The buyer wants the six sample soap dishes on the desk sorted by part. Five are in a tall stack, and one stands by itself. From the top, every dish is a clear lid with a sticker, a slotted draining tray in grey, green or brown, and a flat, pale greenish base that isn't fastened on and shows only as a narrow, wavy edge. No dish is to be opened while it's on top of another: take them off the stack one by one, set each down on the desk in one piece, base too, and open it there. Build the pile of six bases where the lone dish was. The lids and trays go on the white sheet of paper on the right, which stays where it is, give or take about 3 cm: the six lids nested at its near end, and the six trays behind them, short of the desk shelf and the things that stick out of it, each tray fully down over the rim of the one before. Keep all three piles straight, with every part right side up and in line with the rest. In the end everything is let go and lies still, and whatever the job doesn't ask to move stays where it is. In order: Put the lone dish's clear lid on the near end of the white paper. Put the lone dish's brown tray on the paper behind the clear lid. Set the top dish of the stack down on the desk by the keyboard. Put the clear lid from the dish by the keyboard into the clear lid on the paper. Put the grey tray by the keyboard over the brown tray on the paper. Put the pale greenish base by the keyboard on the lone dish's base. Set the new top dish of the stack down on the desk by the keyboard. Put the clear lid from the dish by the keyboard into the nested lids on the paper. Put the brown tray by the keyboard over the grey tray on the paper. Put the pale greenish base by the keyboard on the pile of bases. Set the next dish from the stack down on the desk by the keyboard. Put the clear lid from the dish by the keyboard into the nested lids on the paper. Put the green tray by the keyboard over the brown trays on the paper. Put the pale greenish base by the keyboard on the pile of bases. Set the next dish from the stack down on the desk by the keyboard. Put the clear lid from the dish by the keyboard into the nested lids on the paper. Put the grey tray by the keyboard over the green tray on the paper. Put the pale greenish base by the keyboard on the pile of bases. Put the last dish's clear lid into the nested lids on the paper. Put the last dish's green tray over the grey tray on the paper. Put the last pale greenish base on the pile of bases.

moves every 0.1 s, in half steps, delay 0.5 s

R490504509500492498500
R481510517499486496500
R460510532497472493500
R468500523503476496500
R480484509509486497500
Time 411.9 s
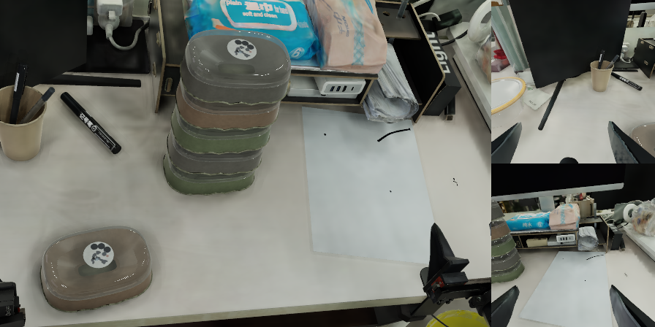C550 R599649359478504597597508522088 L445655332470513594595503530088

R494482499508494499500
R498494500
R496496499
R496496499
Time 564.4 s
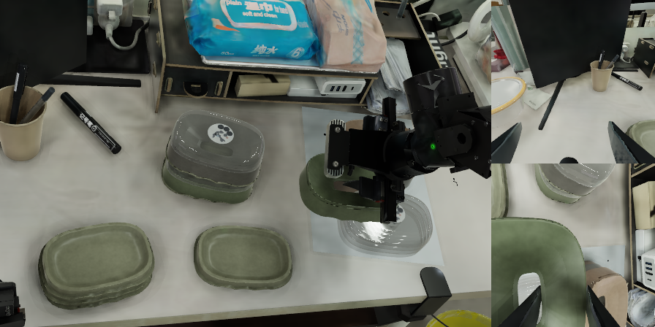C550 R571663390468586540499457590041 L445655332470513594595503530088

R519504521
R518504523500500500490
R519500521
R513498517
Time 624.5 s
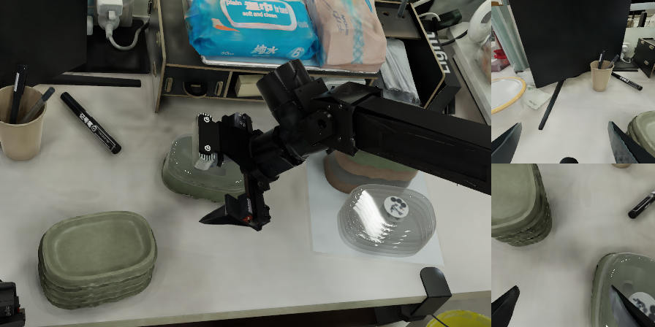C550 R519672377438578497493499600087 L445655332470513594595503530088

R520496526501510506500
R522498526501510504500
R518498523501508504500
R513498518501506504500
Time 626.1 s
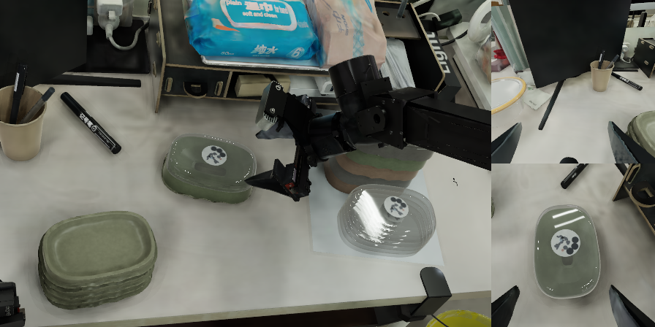C550 R537674396431571514519499598087 L445655332470513594595503530088

R491542505500488500500
R486538508502488500500
R482520509504492501500
R478506508504496501500
R483496505
R491498503
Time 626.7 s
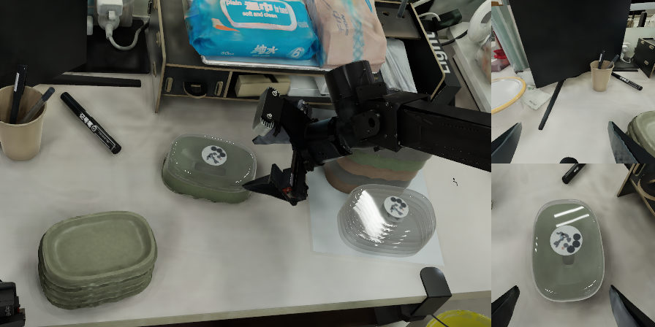C550 R536679396431571510516501599087 L445655332470513594595503530088

hold
hold
R499500504500500498487
R499500504500500498487
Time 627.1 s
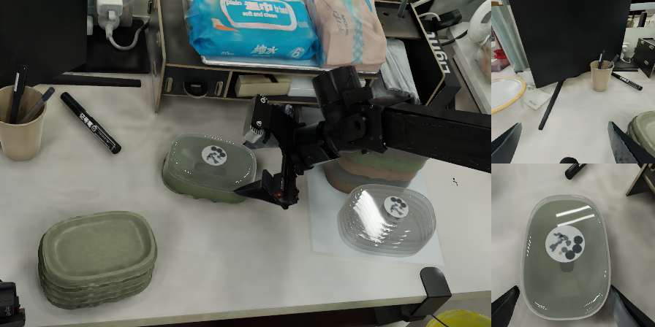C550 R533682397430571509512500599087 L445655332470513594595503530088

R502502500500500498491
R502502500500500498491
R502502500500500498491
R502498498
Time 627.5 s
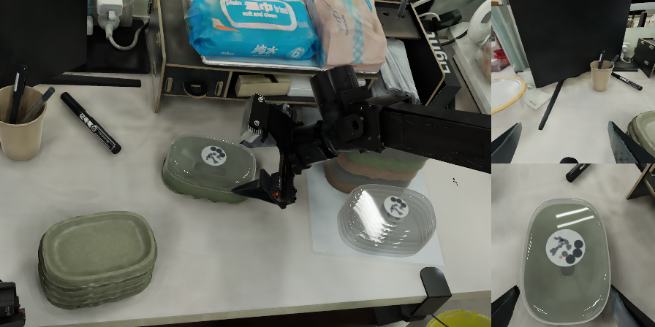C550 R533681397430571509512499599086 L445655332470513594595503530088

R502492498
R500482498
R502474500
R511452498
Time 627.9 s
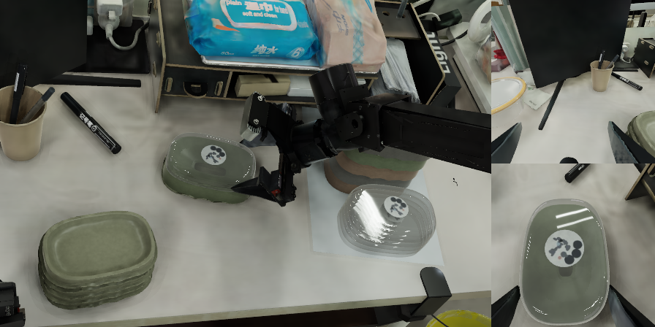C550 R532681397430571509512499599084 L445655332470513594595503530088

R519434497
R542414491504498503490
R563406486502496502490
R578406481500494502490
R581412475500492502490
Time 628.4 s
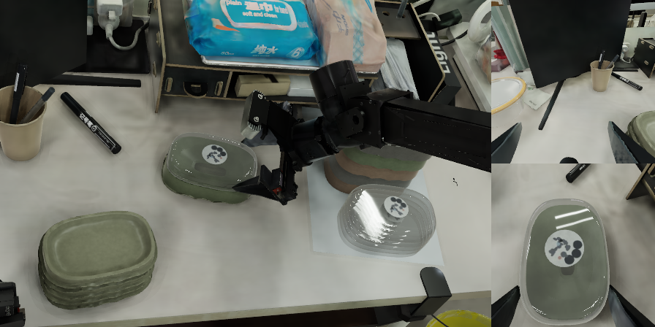C550 R533679396431572508512500599084 L445655332470513594595503530088

R575434474500492502490
R571452476500492502490
R567464475500492502490
R540472480499494504490
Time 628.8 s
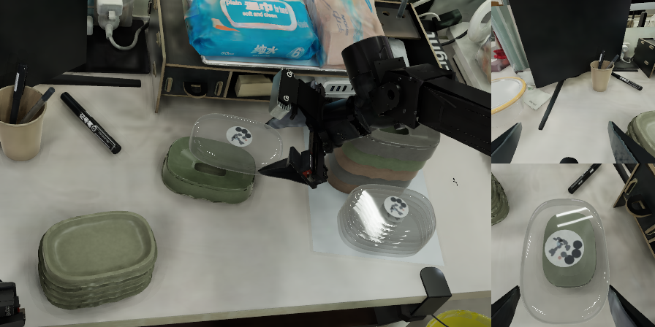C550 R543663395431572509511499599084 L445655332470513594595503530088

R542478483501494504490
R554484481501494504490
R571484478499494504490
R545490483
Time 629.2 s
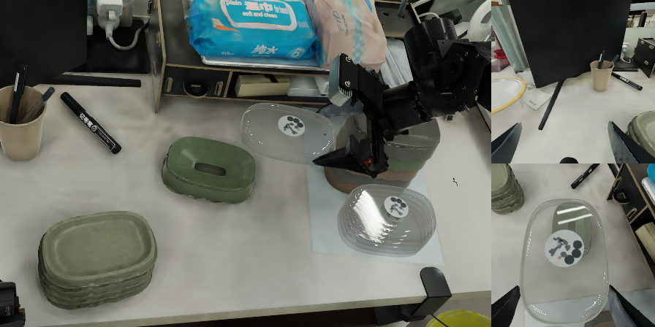C550 R557654392431572507509499600084 L445655332470513594595503530088

R542492481499494504490
R554490479501492504490
R573490476501494504490
R546492481
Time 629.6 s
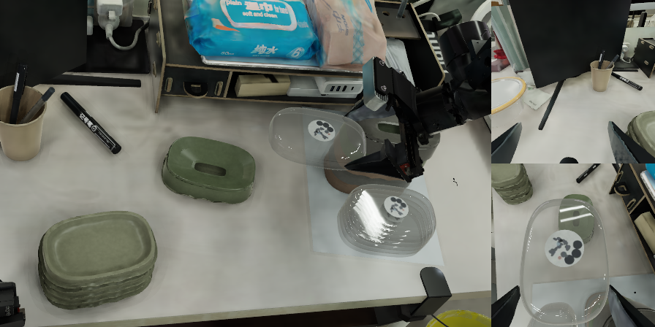C550 R567651390431572506507499600084 L445655332470513594595503530088

R540496482501494504490
R550500480499494504490
R571506478499496504490
R545504483
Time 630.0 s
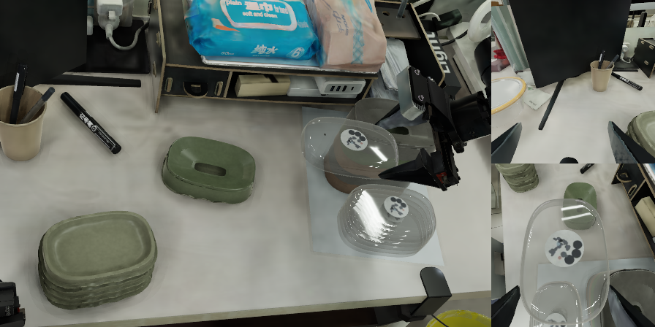C550 R580651387431573504505499600084 L445655332470513594595503530088

R533520485499494504490
R535540486497494504490
R543548485
R528530489
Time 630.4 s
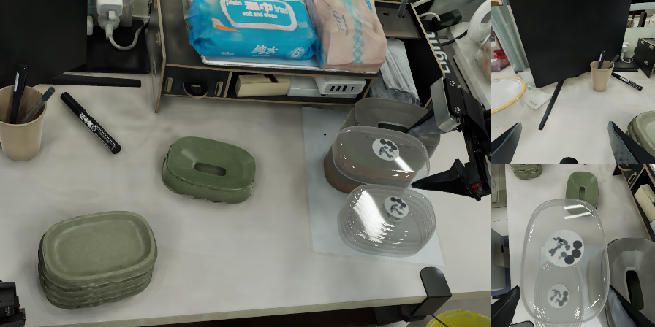C550 R589651385431572504503497600084 L445655332470513594595503530088

R511528494
R503534496
R503536496
R502530498
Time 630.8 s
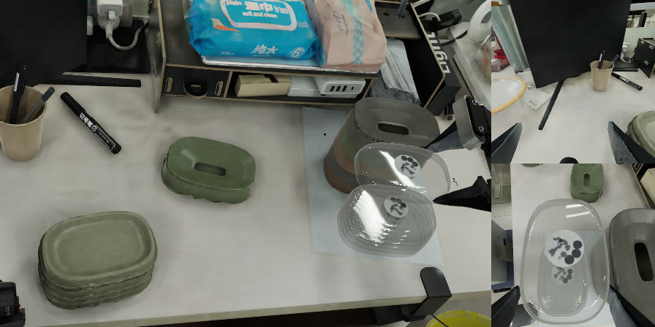C550 R597656383431572502501498600084 L445655332470513594595503530088

R502524498
R503520496
R503516496
R503516496
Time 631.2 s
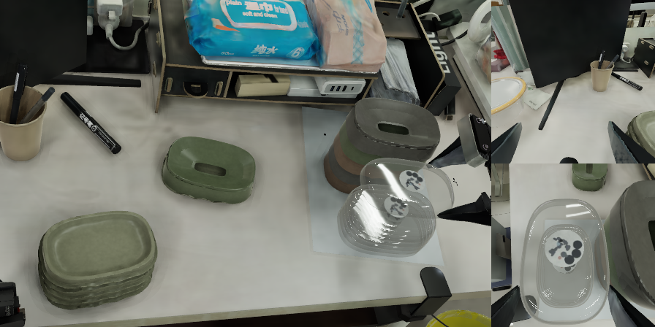C550 R601662382430572502501498600084 L445655332470513594595503530088

R503518496
R501516496
R501510496
R501504496
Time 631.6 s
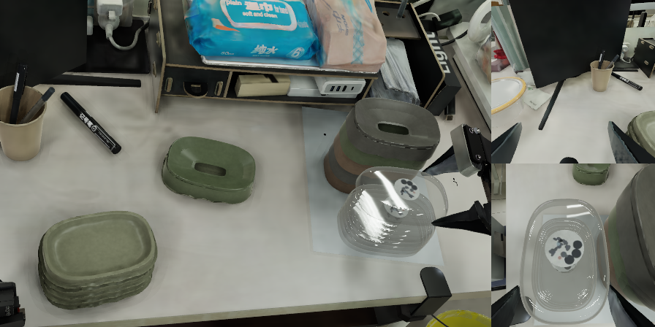C550 R601667382430572502500498600084 L445655332470513594595503530088

R501502496
R501502496
R501502496
R501500496
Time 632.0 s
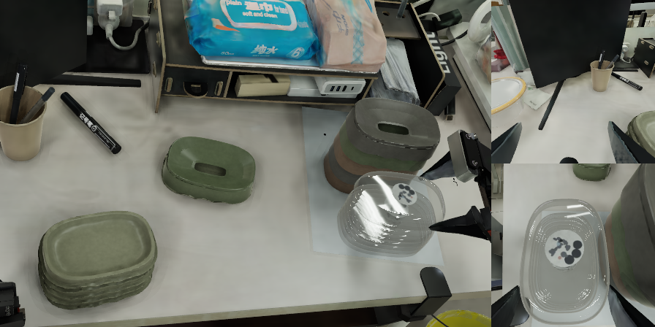C550 R601670382430572502500497600084 L445655332470513594595503530088

R499500496
R499500496
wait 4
R498506500
R498512500
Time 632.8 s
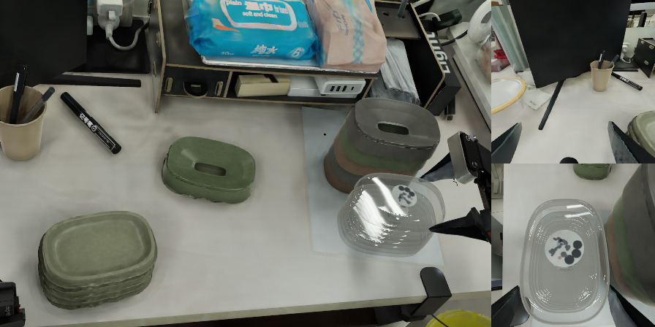C550 R601670382430572501500498600084 L445655332470513594595503530088

R500514502
R499514504
R499514504
R499514504
R499508504502500498514
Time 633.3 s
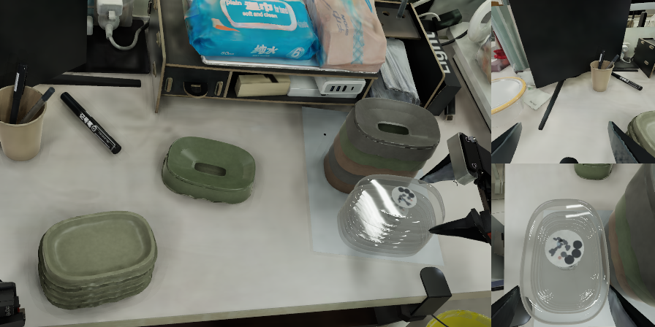C550 R601671381430571501500499600084 L445655332470513594595503530088

R499502504502500498505
R501502504
hold
hold
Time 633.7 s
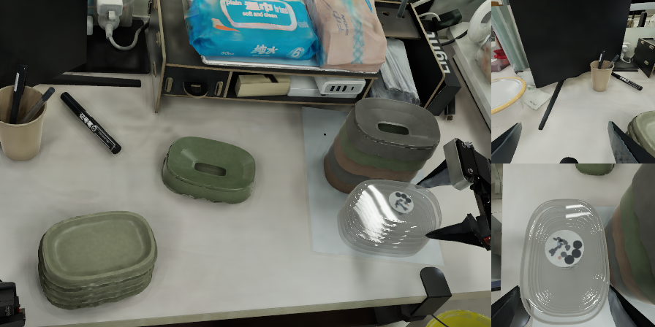C550 R601673381430571501500499600084 L445655332470513594595503530088

hold
hold
hold
hold
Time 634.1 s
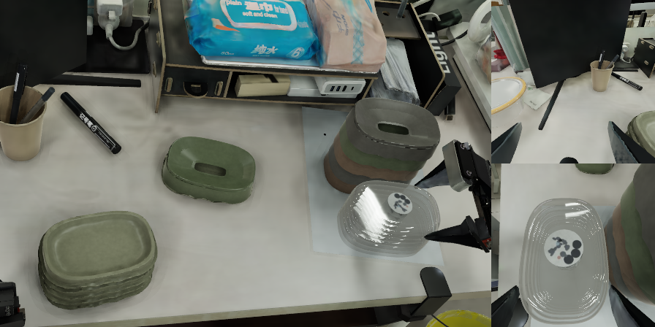C550 R601674381430571501500498600087 L445655332470513594595503530088

hold
R508480499
R516462499
R513430498
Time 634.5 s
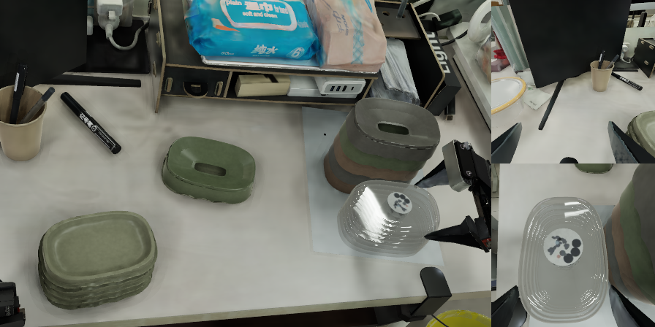C550 R601674382430572502500498600087 L445655332470513594595503530088

R505408495
R487402496502500500500
R472406497502500498500
R448436505503502494494
R431464511506506491494
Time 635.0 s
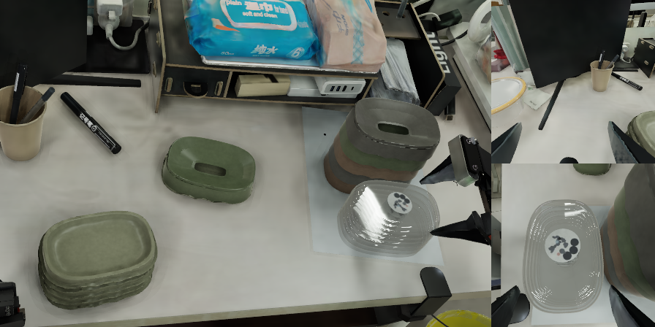C550 R603670382431572502501498600087 L445655332470513594595503530088

R426480518508508487500
R457488515508508491500
R457498517507508493494
R446506519508508489494
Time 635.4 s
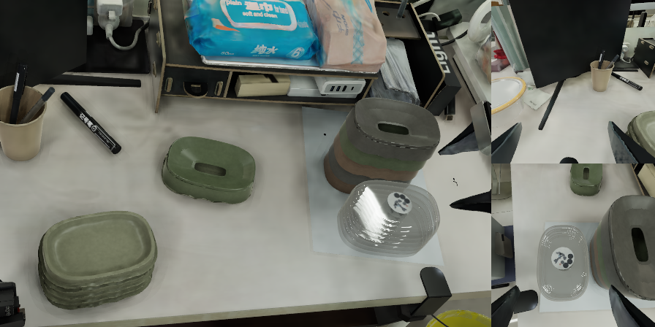C550 R601653383432573504501495600086 L445655332470513594595503530088

R427504524512508488500
R448500521512508492500
R452506522512508492494
R441512524512508490494
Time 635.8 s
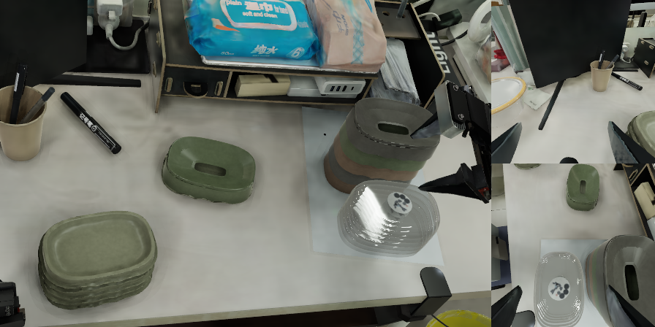C550 R589649384436577508502492600081 L445655332470513594595503530088

R429514526514508488500
R448508521511506494500
R454516522509508493495
R445524525510508490495
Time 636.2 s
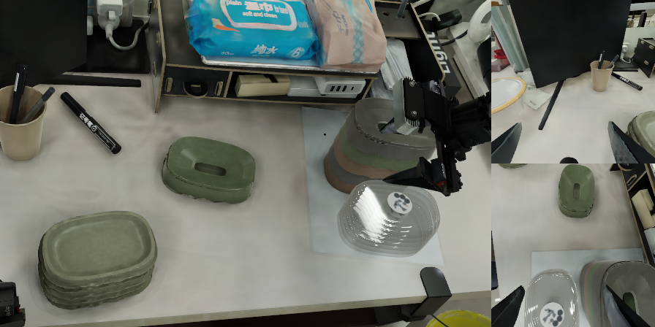C550 R577651386442580514505487599076 L445655332470513594595503530088

R431530527512508488500
R448518521511506494500
R453518524511508494494
R445524525512508492494
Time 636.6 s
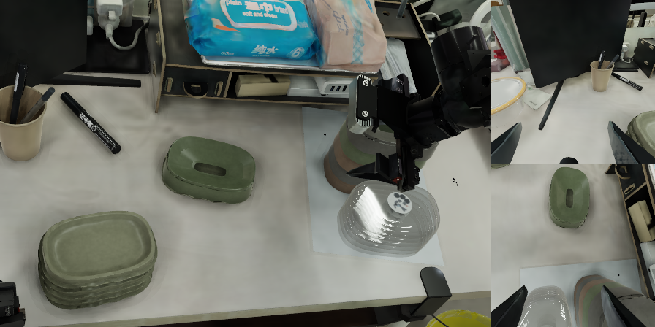C550 R566654389449583521507480598069 L445655332470513594595503530088

R434532527514508490500
R447518523511506494500
R451516526513506494495
R443522527514506492495
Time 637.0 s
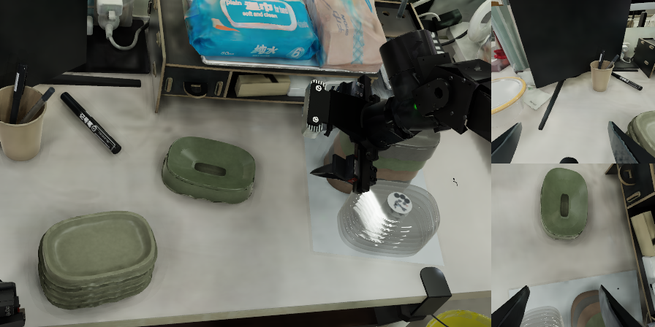C550 R556659391454585526507475597066 L445655332470513594595503530088

R436528530514508492500
R448518521511506494500
R460512522511506496495
R464510522511506496495
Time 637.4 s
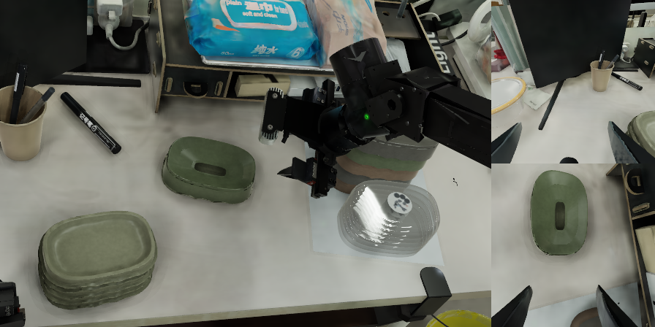C550 R546665394461587531508470595061 L445655332470513594595503530088

R464510520511504498500
R467508515509504497500
R473502516508504499500
R477502514506504499500
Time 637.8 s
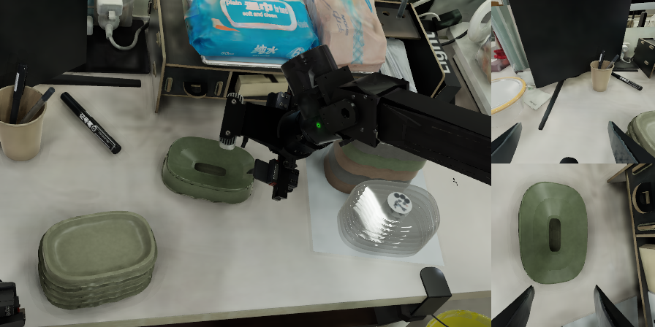C550 R536671396467587536509465593056 L445655332470513594595503530088

R481500515506502499500
R482500513506502499500
R484502509506502499500
R482502509
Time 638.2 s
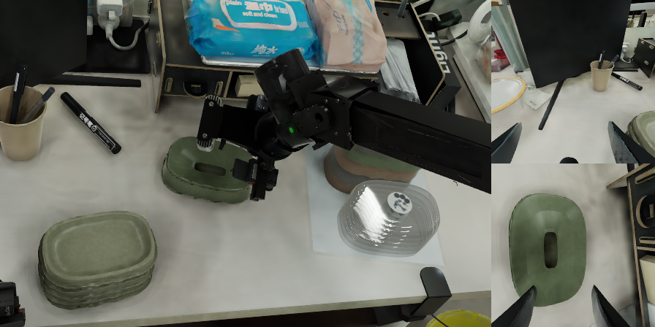C550 R530675398471587540509461592053 L445655332470513594595503530088

R486498510
R490494510
R494494509
R494494509
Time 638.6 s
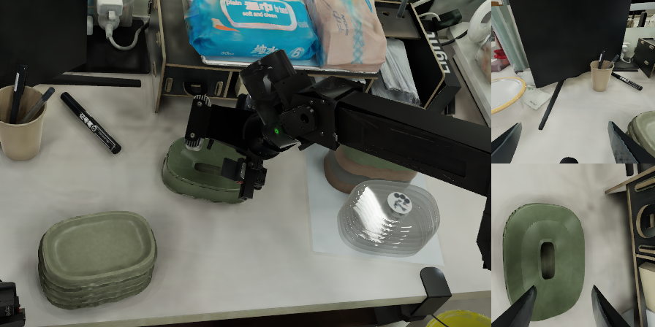C550 R528676399473587541509460591053 L445655332470513594595503530088

R494494509
R494494509
R495494507
R497496504
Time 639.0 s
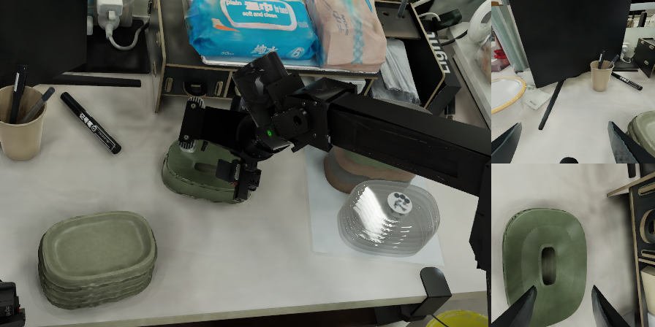C550 R526677400473587542509459591053 L445655332470513594595503530088

hold
hold
hold
hold
R493514507
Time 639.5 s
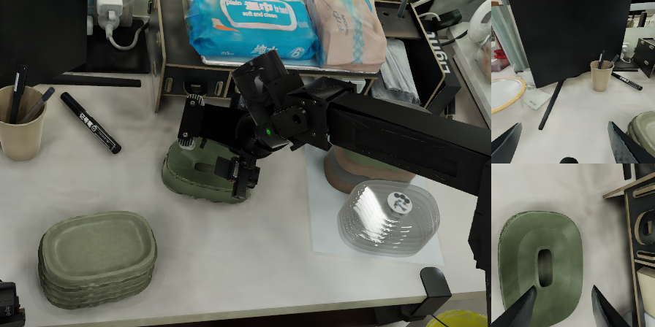C550 R526676401473586543510458590053 L445655332470513594595503530088

R487528516
R486538520
R490540523
R496534522
R499530520
R500516512
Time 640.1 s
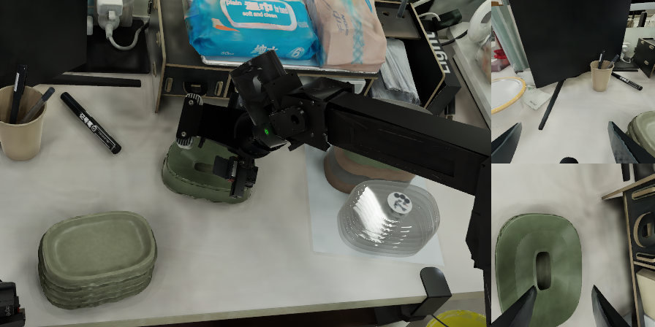C550 R525677401473586544510458590053 L445655332470513594595503530088

R499506504
hold
hold
R498502498500496500474
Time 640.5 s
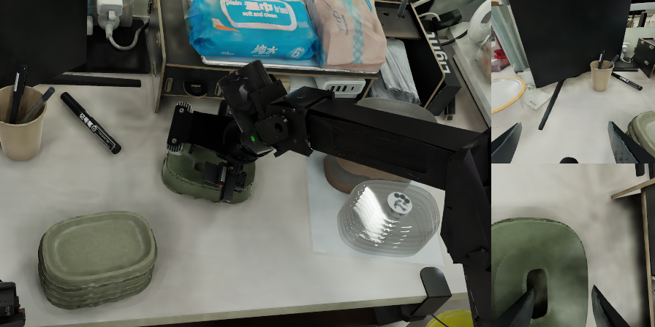C550 R523685405473586544511458590053 L445655332470513594595503530088

R500502498500496500474
R500502498500498500486
R500502498500500500487
R500502498500500500487
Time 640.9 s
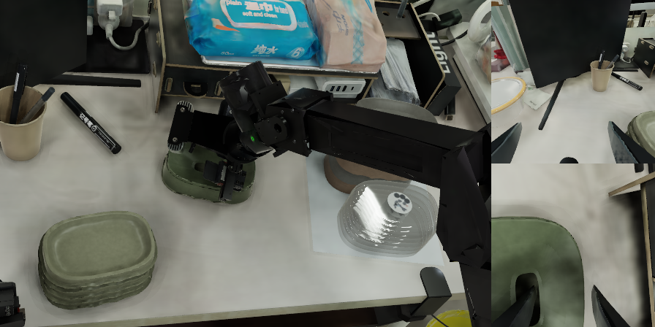C550 R524686406473586544511457590053 L445655332470513594595503530088

hold
R500496498
R500492500
R502482498
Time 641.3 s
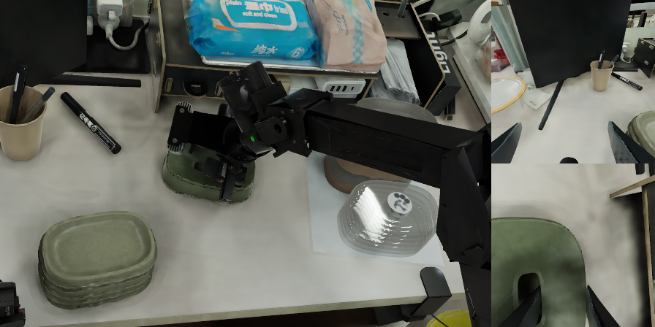C550 R523686406473586544510457590041 L445655332470513594595503530088

R502474498
R500464500
R498454502
R512436502
R524424500
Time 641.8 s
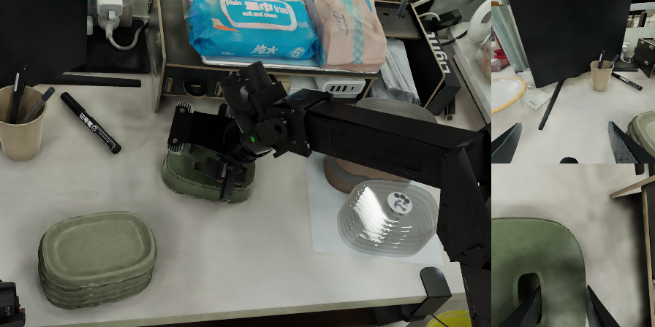C550 R523686406473586544510457590041 L445655332470513594595503530088

R548404502502498500490
R569394502
R585392502500496498490
R585398498
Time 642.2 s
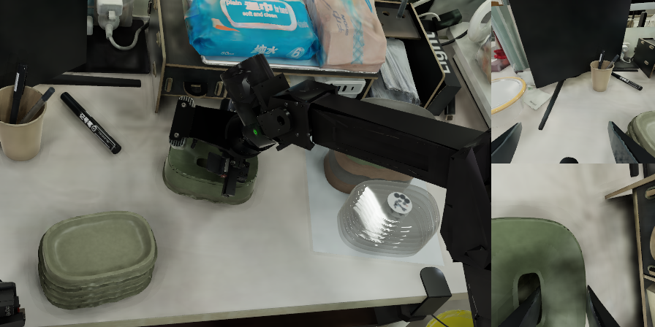C550 R524682406473586543510458590041 L445655332470513594595503530088

R592412495498494498490
R598420495500494500490
R592446494500494500490
R584472494500494498490
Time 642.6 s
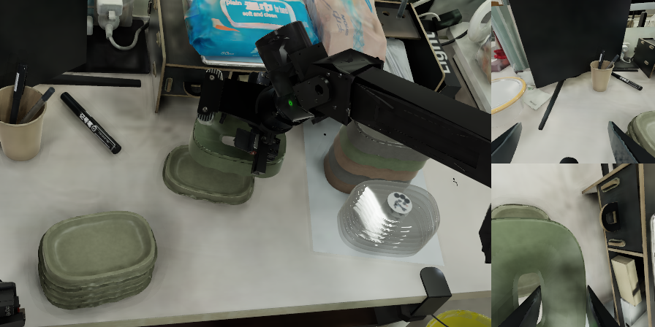C550 R533665406472586544509457590041 L445655332470513594595503530088

R578488495498494498490
R549488496
R549492496
R560500496500494500490
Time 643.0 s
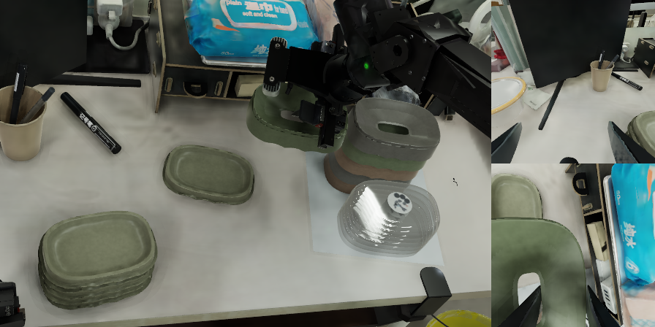C550 R550649406471586543507457590041 L445655332470513594595503530088

R571500498
R554496503
R540494501504494501490
R533496499504494503490
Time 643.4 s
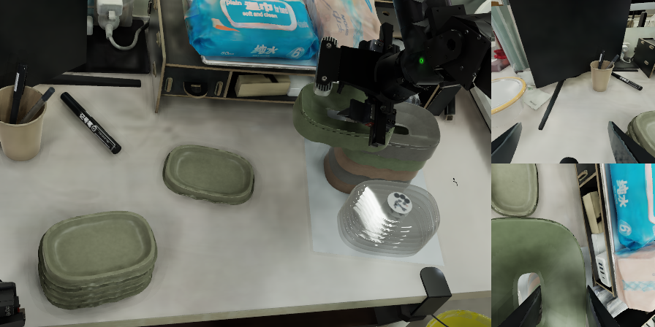C550 R564647406472586542505458591041 L445655332470513594595503530088

R533496499
R530494503
R522494502
R516494499502496502490
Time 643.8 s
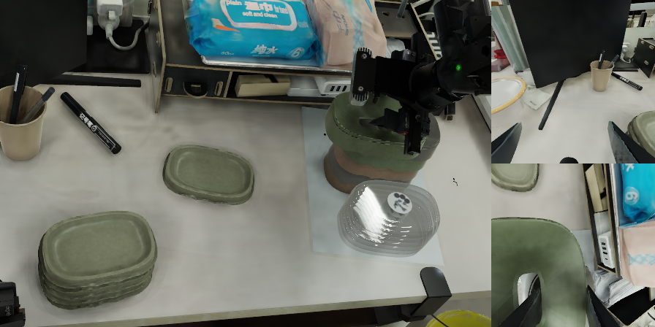C550 R576649406472587541504459591041 L445655332470513594595503530088

R514494498
R512492500
R514494500
R514494498
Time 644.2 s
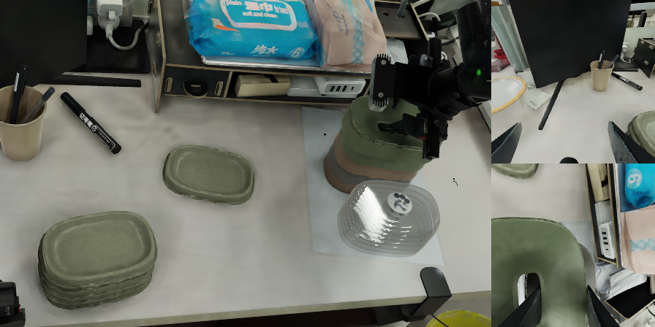C550 R583649406471586541503458591041 L445655332470513594595503530088

R511494498
R505494497
R499494496
R498494498
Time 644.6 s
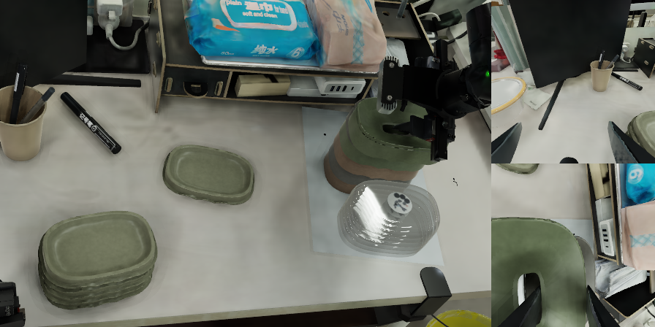C550 R585650406470586541502458591041 L445655332470513594595503530088

R498492498
R498492498
R498494498
hold
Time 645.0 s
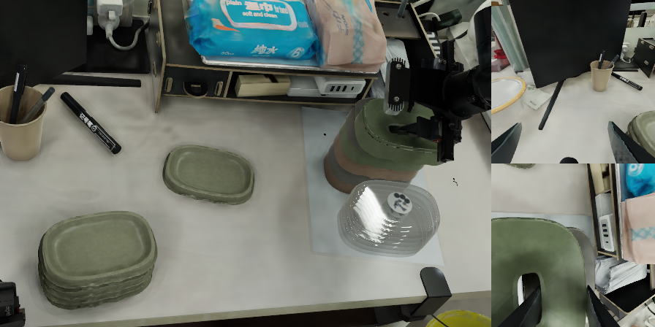C550 R587650406470586541502458591041 L445655332470513594595503530088

hold
hold
R502498514
R504498525
R506504538
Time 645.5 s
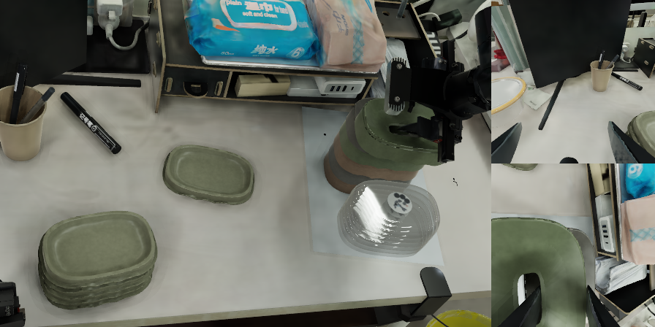C550 R587649406469586541502458591041 L445655332470513594595503530088

R508510536498502502490
R507508532
R503506519
R502510514
R502514514
R502514513
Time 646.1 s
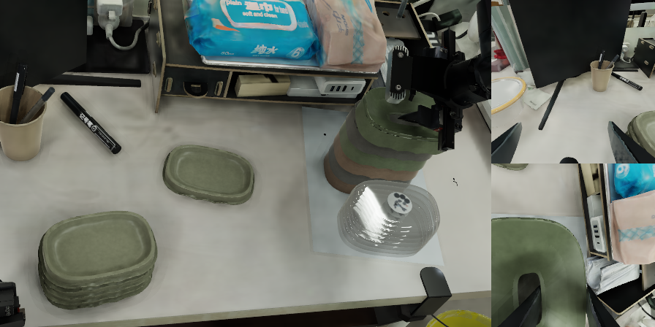C550 R587648411469585542502457590041 L445655332470513594595503530088

R501514506
R499514504
R500518502
R500520502
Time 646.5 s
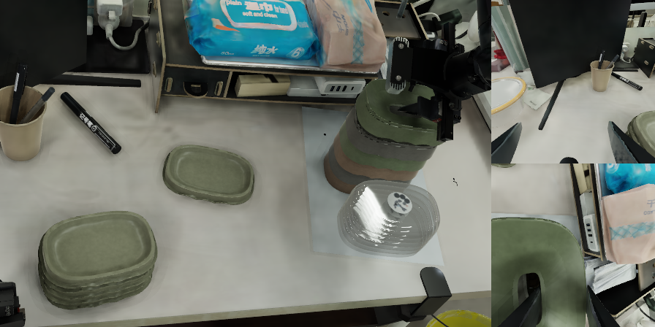C550 R588648415468585542503457590041 L445655332470513594595503530088

R500520502
R499516504
R501514504
R499510504
